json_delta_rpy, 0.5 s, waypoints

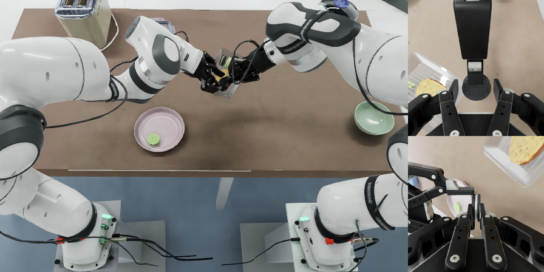R 413 -72 161, -5 70 -71, 5 -71 -71, 13. L 411 -53 157, 5 -71 -71, -100 -7 -1, 56. Camera -167 9 911, 45 0 -89, 1 -100 1

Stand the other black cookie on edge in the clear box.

{"right": {"position": {"x": 109.7, "y": -28.4, "z": -23.6}, "rotation": {"roll": -26.9, "pitch": 0.3, "yaw": -18.8}}, "left": {"position": {"x": -88.6, "y": 153.1, "z": -38.3}, "rotation": {"roll": 26.9, "pitch": 5.6, "yaw": 22.3}}}
